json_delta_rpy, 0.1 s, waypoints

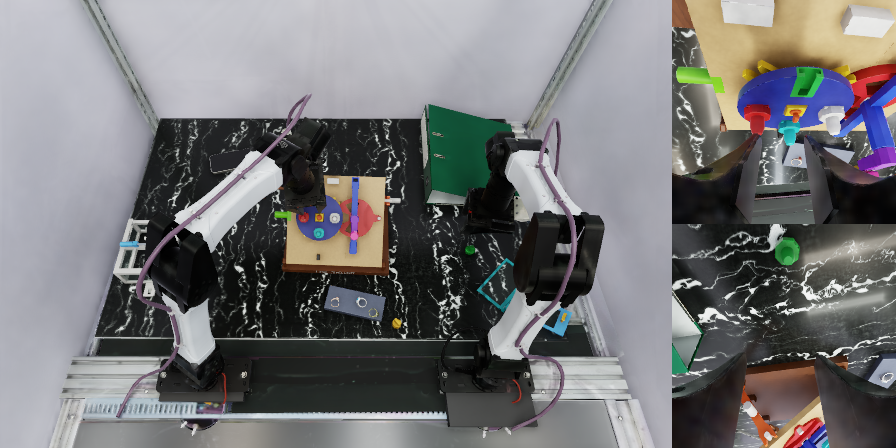R 328 -294 123, -4 -3 -100, -98 20 3, 56. L 338 77 176, 36 -10 -93, 6 -99 14, 37. Camera -178 10 968, 51 1 -86, 0 -100 -1

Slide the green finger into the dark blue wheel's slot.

{"right": {"position": {"x": -13.6, "y": -35.9, "z": -40.8}, "rotation": {"roll": -11.0, "pitch": 0.2, "yaw": -3.9}}, "left": {"position": {"x": 1.9, "y": 23.8, "z": 19.1}, "rotation": {"roll": -13.9, "pitch": 2.9, "yaw": 3.0}, "grip": 0.43}}
